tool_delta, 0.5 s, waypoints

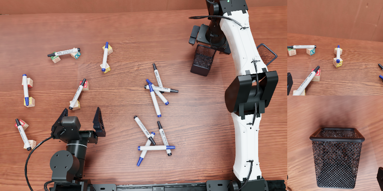R 212 777 474, -2 100 9, 95 5 -31, 100. L -211 709 209, 3 10 99, 99 -10 -2, 100. Camera 896, -3 94 35, 100 3 0

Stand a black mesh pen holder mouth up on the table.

R503506513497498502500
